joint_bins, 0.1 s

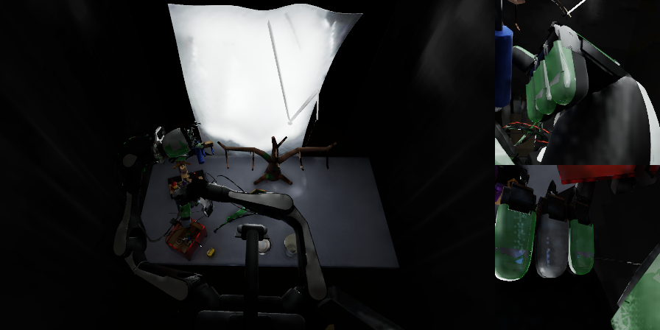R joints 9 -132 95 -16 -62 -7, 289 276 228, -66 46 -60, -75 -42 51, 69, tips 36 120 70, 41 25 77, 23 75 5, 37 73 -8, 46 76 -27. L joints -33 -50 96 104 -72 -19, 507 227 402, 19 -62 -76, 19 -73 65, 19, tips 22 -94 80, 22 -48 82, 17 -74 18, 35 -74 8, 51 -73 -3. Camera -157 2 1291, 56 2 -83, 4 -100 0

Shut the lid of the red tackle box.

127 136 117 127 129 132 201 128 128 128 128 128 128 128 128 128 128 128 128 128 128 128 128 128 128 128 128 128 0 128 128 128 128 128 128 128 128 128 128 128 128 128 128 128
